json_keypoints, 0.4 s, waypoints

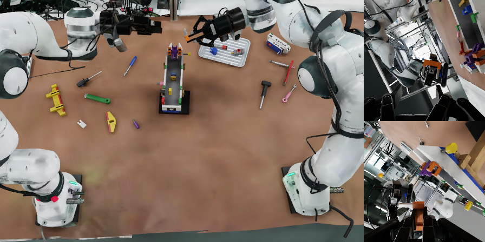R 508 -45 353, -26 94 -20, -75 -33 -57, 14. L 525 68 402, -9 -99 -5, 42 1 -91, 65. Camera -271 20 1221, 43 -2 -90, -4 -100 0
{"right": {"points": [539.1, -158.3, 376.7, 520.8, -39.3, 362.3, 495.1, -50.6, 342.8]}, "left": {"points": [535.6, 187.2, 408.4, 542.8, 68.4, 363.3, 507.1, 67.4, 440.2]}}

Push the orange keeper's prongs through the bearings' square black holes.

{"right": {"points": [538.2, -130.8, 395.4, 522.8, -11.7, 386.9, 505.8, -16.3, 377.5]}, "left": {"points": [535.7, 187.3, 409.3, 542.3, 68.6, 363.7, 506.2, 67.6, 441.1]}}
